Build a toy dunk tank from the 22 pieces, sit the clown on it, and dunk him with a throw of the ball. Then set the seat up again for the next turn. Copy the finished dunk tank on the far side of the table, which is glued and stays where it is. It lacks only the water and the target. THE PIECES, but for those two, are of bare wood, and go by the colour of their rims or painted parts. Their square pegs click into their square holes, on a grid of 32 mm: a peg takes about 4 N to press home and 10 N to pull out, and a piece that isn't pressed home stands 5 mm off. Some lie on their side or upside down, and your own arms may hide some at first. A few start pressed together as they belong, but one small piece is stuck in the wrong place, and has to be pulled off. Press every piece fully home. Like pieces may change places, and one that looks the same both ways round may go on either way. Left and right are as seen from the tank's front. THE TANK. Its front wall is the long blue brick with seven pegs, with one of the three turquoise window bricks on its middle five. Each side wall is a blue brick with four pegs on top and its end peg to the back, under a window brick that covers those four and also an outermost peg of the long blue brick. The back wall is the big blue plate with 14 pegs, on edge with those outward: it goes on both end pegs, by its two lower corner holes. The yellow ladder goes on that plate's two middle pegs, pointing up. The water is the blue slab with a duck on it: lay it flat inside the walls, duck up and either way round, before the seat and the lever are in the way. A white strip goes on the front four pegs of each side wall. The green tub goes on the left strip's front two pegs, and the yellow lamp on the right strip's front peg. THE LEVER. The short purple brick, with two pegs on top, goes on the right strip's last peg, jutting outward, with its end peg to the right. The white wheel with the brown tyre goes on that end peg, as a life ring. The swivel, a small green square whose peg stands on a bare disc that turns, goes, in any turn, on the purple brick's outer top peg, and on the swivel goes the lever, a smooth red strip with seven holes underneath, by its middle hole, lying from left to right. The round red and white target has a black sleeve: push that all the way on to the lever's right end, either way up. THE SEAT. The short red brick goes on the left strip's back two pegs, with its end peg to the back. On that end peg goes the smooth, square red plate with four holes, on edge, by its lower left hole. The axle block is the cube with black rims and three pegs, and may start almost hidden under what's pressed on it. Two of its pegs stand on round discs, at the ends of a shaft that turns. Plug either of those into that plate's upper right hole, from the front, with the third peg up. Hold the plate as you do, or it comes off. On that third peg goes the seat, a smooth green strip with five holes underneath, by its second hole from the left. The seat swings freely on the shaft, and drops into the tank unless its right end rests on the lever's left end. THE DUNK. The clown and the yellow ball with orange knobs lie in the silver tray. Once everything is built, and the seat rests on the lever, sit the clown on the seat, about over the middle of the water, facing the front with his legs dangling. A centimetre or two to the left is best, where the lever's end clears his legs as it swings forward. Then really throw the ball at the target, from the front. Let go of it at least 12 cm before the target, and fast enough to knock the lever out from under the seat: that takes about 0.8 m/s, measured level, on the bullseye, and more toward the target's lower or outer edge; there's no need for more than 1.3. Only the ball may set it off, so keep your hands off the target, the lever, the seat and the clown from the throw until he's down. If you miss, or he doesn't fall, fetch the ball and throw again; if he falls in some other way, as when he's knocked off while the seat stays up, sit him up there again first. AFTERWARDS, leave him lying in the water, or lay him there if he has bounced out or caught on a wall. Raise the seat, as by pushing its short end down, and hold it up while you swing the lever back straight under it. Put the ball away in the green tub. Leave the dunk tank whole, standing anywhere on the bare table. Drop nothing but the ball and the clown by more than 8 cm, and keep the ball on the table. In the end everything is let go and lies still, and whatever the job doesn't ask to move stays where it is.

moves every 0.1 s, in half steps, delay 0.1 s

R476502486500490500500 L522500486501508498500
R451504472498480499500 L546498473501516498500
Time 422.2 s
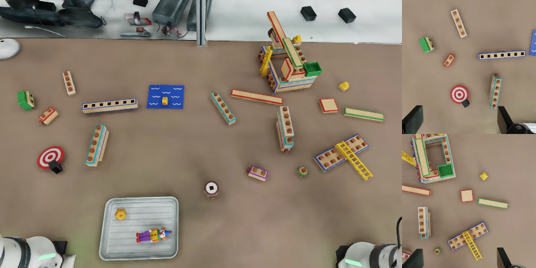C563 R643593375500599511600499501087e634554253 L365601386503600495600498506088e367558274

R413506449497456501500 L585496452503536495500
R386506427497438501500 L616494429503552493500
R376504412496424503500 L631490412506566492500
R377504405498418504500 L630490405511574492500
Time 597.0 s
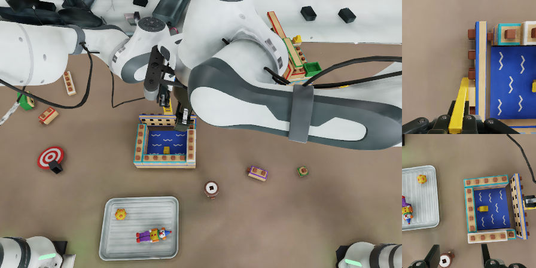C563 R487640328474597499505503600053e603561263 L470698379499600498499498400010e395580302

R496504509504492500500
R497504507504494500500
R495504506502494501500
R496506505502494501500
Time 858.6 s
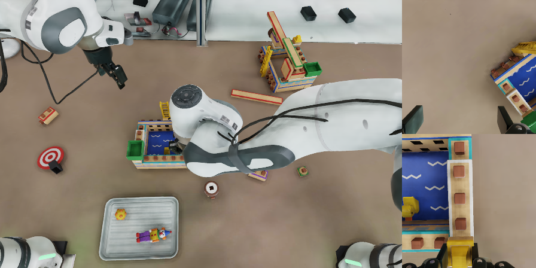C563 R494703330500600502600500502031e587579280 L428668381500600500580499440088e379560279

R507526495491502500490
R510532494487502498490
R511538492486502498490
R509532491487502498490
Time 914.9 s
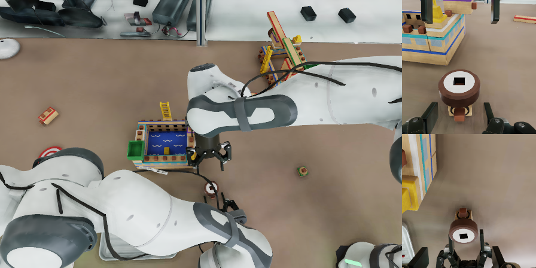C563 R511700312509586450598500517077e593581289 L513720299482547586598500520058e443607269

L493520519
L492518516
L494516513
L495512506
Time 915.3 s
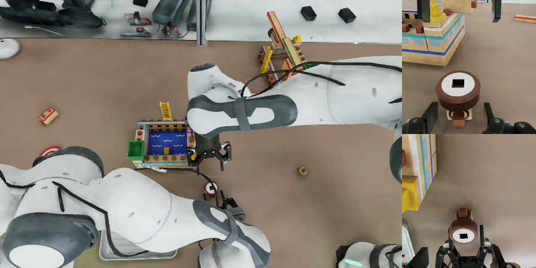C563 R511700312509586450598500517077e593581289 L513721301482547586598500520058e443607270

L496510503
L497510501
L497510501
L497510501
L497510501
L496510503
L496510503
L499508502
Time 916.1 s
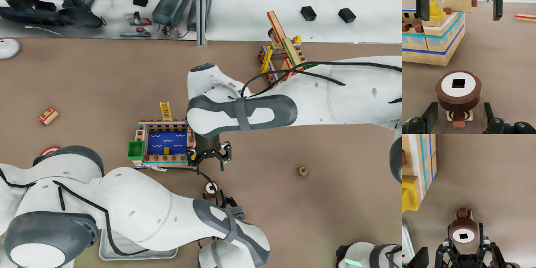C563 R511700312509586450598500517077e593581289 L513722301482547586598500520058e443608270

L500506500
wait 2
L500506500
L498508499496498498500
L499508497
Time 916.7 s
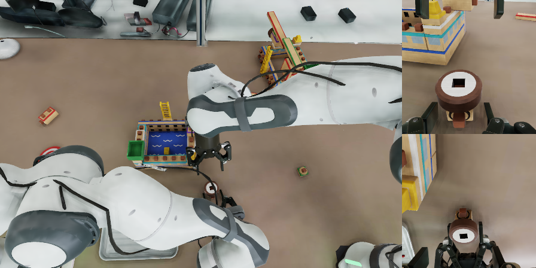C563 R511700312509586450598500517077e593581289 L512723302482548586598500521058e443608270

L499506497
L499504497
hold
hold
hold
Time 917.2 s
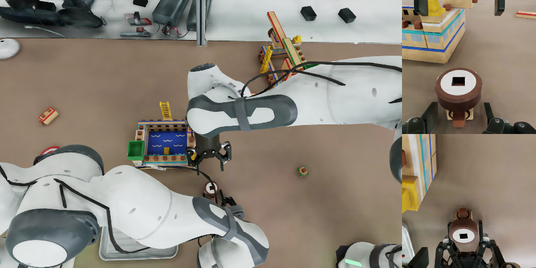C563 R511700312509586450598500517077e593581290 L512723301482549585598500521058e443608271

hold
hold
hold
hold
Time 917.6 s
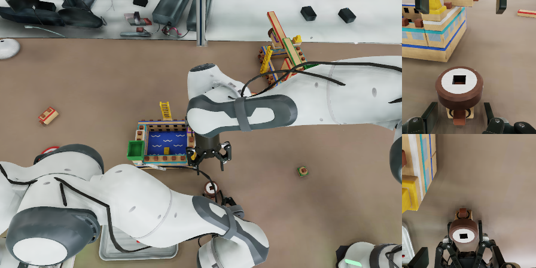C563 R511700312509586450598500517077e593581290 L512724301482549585598500521058e443608271

hold
L500498500502500501460
L500498500502500501460
L500498500502500501460
L500498500502500501460
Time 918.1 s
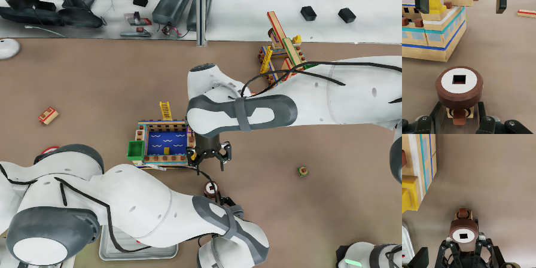C563 R511700312509586450598500517077e593581290 L512724301482549585598500521038e443608271

L500498500500500500469
L500498500500500500469
L500498500500500500469
hold
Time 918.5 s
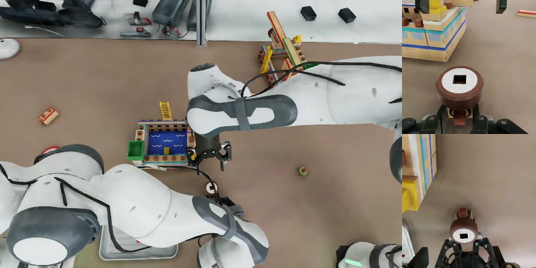C563 R511700312509586450598500517077e593581289 L512724301482549585598500521031e443608271

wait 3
R503518490502498501500
R503534479504496502500
R504554469506494501500
R504564464506492501500
R503564466506492501500
R503558475506494501500
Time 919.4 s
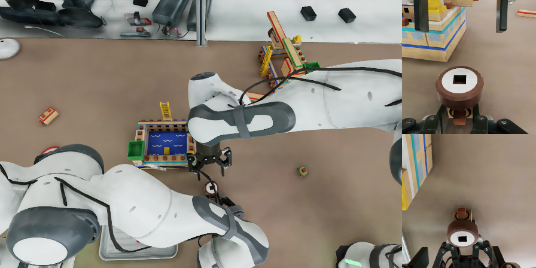C563 R511704308510586451598499519077e592581289 L512724301482549585598500521031e443608271

R502552483506494501500
R501548489505496503500
R501544494505496503500
R499540497505496503500
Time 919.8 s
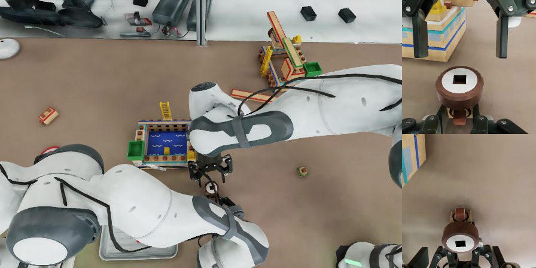C563 R512709305510587452598499519077e591581288 L512724301482549585598500521031e443608271

R497538496504496502500
R495538496
R495540493
R494538495
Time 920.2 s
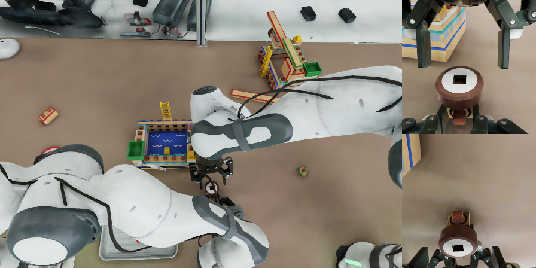C563 R513711304510587452598500520077e591582289 L512724301482549585598500521031e443608271

R494534495
R494528499
R493526501504496500500
R493524501504496500500
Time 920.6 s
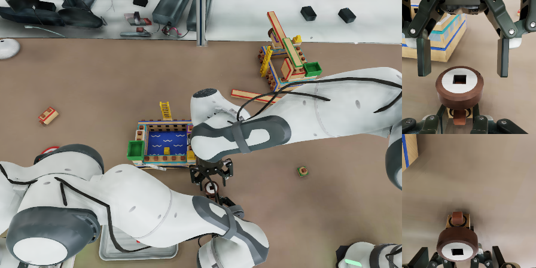C563 R513713303510587452598500520077e591582289 L512724301482549585598500521031e443608271

R493524501504496500500
R495524502504496500500
R494524504
R496522505
R495518506
R497516507
R497516507
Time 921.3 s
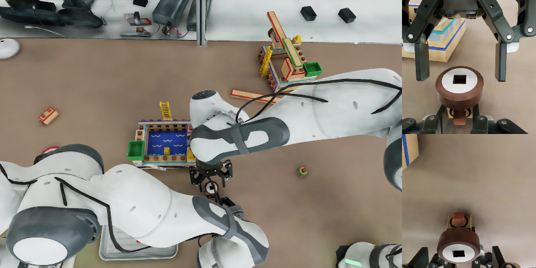C563 R513714302510587452598500520077e590583289 L512724301482549585598500521031e443608271

R497516507
R497516507
R497516507
R496514505
R496510503
R496506503
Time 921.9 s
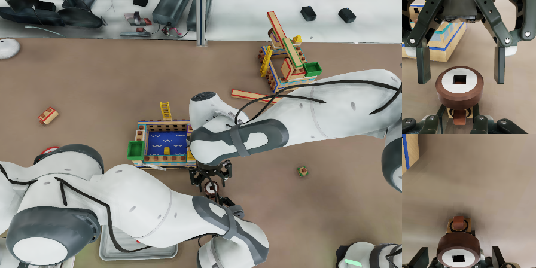C563 R513716303511588453598499521077e590583289 L512724301482549585598500521031e443608271

R497502505
R497498505
R498498504
R498498504
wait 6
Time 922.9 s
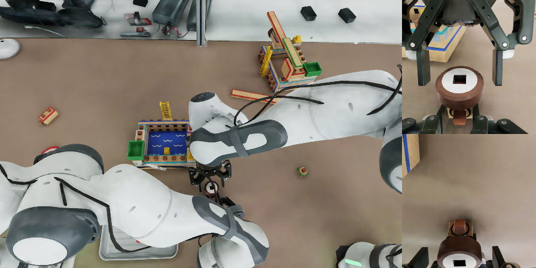C563 R512716303511588454598499522077e590584289 L512724301482549585598500521031e443608271

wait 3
R502496501
R503492504497500501500
R503492504
R504494502
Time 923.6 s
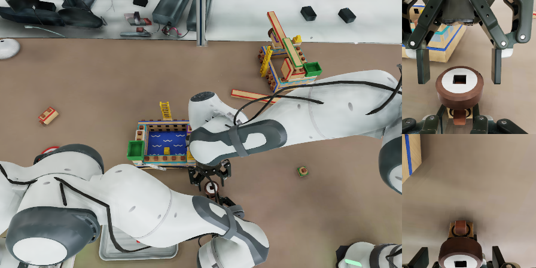C563 R512716304511588454598500521077e589584289 L512724301482549585598500521031e443608271

R503494499
R504494497
R504494497
R504494497
R504494497
R504494497
R504496497
R501496498
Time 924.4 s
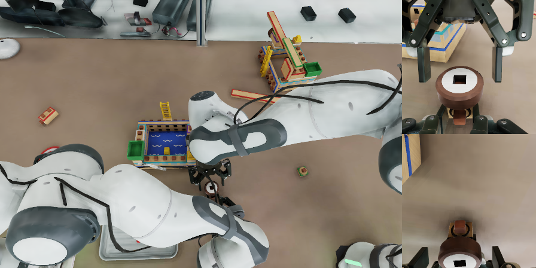C563 R512716304511588453598499521077e589584289 L512724301482549585598500521031e443608271

R501496498
hold
hold
hold
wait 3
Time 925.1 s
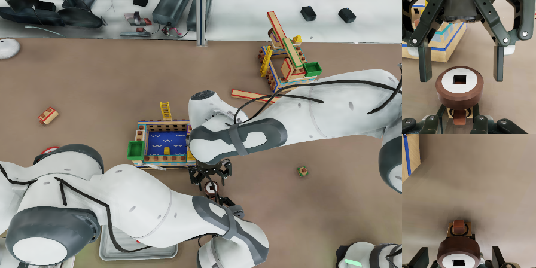C563 R512716304511588453598499522077e590584289 L512724301482549585598500521031e443608271

R499498497
R498498495
R498498495
R498498495
R498498495497502501460
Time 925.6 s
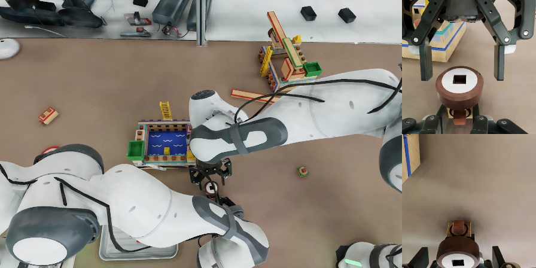C563 R513715304511588453598500522077e590584290 L512724301482549585598500521031e443608271

R500498496498502499460
R499498497500502500460
R497500496500502500460
R504502497500502500460
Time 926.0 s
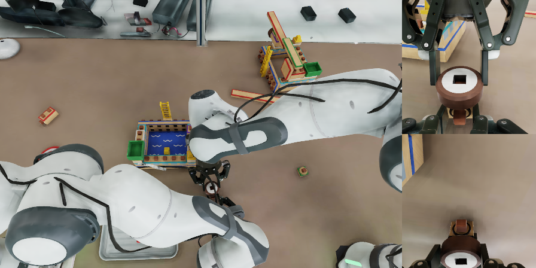C563 R512715304510588453598500522051e590584290 L512724301482549585598500521031e443608271

R504502497500502500460
R504502497500502500460
R504502497
R504502497
R504502497
R504502497
R504502497
R504502497
R504502497
R504502497
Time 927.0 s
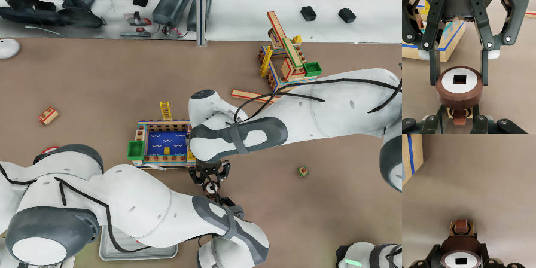C563 R512715304510587453598500521051e590584290 L512724301482549585598500521031e443608271

R505502498
R505502498
R505502498
R505502498
R505502498
R505502498
R505502498
R505502498
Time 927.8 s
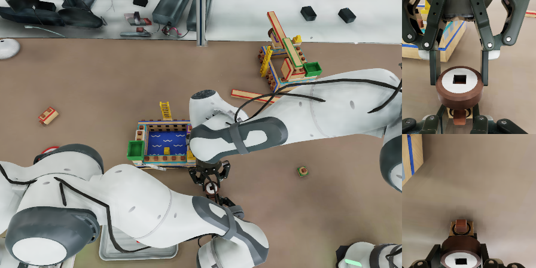C563 R512715304510588453598501521051e590584290 L512724301482549585598500521031e443608271

R505502498
R504496497 L498508499497500501490
R504490497 L498518495496498500490
R502484496 L497528492492498498490
R502478496498500499490 L496536489489498499490
R500474496 L495544487487498498490
R500470496 L496550485485498499490
R500466496 L495556482483498498490
R498462495496500500490 L495556482483498498490
R498456495 L495556482483498498490
R497450492 L495556482483498498490
R495444491 L495556482483498498490
R495444491 L494556484483498498490
R495446491 L493556483485496499490
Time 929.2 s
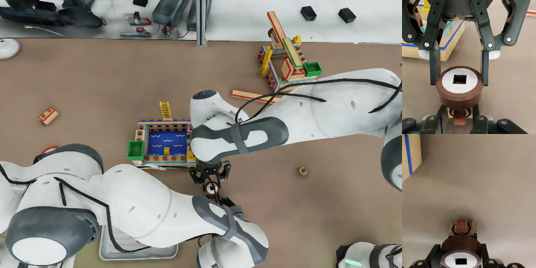C563 R512715304509588453598501520051e590583290 L513724301482550585598500521031e443608271

R495446491 L493556483485496499490
R495446491 L493556483485496499490
R495446491 L493556483485498499490
R494446490 L493556483485498499490
R494450490 L492558480485498499490
R492456489 L490566480482498500490
R491464487 L489572477482498500490
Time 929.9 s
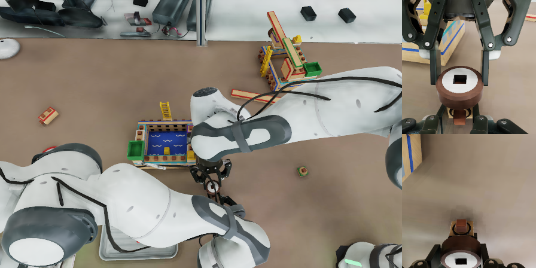C563 R513713304510588453598500521051e591582289 L513721302482549585598499521031e442607271

R489466486 L487576476481498502490
R489468486 L487576476481498502490
R489468486 L487576476481498502490
R488468488 L487576476481498502490
R488468488 L487576476481498502490
R488468488 L487576476481498502490
R488468488 L487576476481498502490
R488468488 L487576476481498502490
R488470488 L486578478481498502490
R487472489 L486582478479498501490
